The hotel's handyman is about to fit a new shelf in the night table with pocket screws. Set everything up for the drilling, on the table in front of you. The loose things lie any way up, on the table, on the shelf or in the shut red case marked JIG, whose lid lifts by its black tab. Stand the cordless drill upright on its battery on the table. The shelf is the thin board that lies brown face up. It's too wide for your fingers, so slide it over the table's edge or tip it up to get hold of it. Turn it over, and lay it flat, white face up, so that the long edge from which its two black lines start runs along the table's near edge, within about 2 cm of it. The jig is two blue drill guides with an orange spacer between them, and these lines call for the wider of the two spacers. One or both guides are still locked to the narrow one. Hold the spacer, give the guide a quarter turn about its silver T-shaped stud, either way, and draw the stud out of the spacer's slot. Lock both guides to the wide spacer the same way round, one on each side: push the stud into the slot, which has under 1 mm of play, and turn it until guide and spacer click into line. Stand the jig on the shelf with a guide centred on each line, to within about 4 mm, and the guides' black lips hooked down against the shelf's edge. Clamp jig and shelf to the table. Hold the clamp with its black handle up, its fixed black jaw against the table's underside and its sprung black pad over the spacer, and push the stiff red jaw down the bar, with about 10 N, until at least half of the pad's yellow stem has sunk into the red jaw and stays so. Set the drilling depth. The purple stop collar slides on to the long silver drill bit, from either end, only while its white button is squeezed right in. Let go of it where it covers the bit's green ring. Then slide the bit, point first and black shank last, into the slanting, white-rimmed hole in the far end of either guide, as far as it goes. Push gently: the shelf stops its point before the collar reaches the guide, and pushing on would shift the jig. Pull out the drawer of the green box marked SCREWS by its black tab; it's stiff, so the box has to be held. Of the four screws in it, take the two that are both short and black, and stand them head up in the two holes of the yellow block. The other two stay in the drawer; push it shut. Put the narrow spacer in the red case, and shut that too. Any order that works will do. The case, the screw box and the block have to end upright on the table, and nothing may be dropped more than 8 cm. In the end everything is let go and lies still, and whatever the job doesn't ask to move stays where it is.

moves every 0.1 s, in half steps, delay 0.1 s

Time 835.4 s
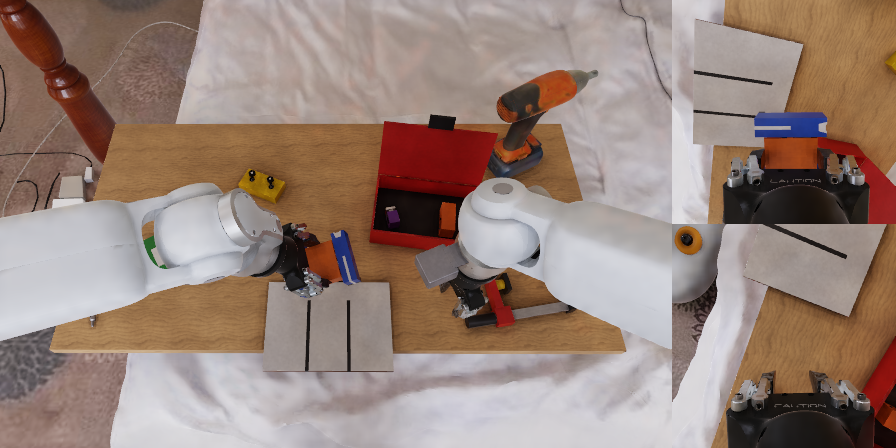C561 R545705329501600505466495594043e608593269 L494684333536589527478480595060e389588276

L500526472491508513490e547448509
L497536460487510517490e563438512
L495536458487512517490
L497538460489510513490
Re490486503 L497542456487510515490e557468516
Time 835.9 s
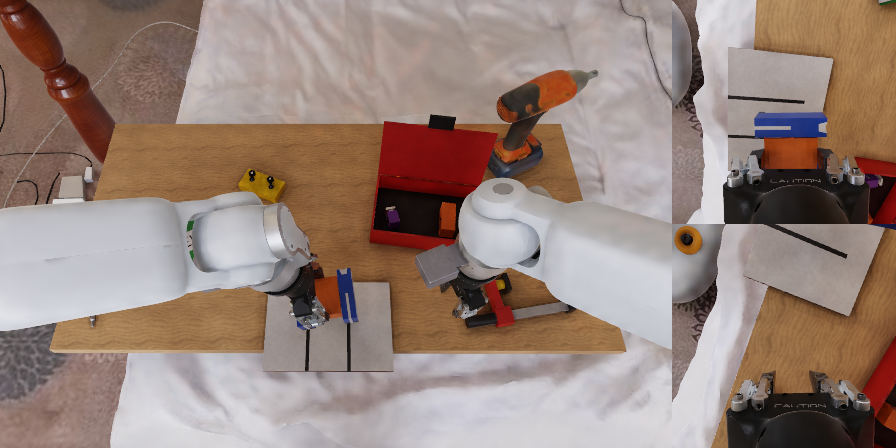C561 R545705329501600505466495594043e608592269 L494692324527595515488487599060e401579280

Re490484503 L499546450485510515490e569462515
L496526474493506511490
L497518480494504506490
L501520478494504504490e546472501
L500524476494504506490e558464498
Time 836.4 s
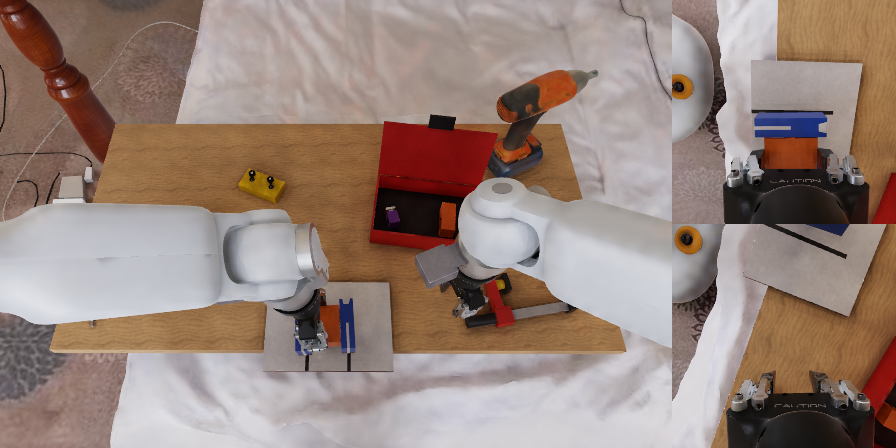C561 R545705329501600506466495594043e607590269 L494701314519598505496496600060e412574283

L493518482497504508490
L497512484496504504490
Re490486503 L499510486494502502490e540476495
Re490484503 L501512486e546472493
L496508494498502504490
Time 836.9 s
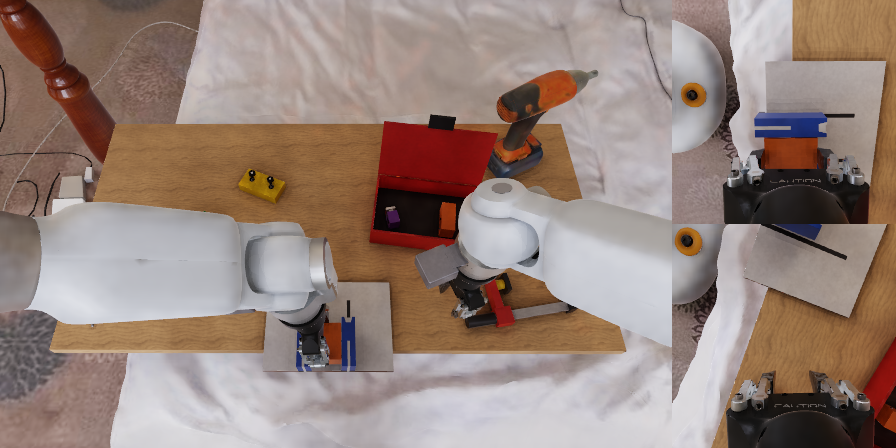C561 R545705329501600506466495594043e606589269 L494704310515599501499499600060e422569283

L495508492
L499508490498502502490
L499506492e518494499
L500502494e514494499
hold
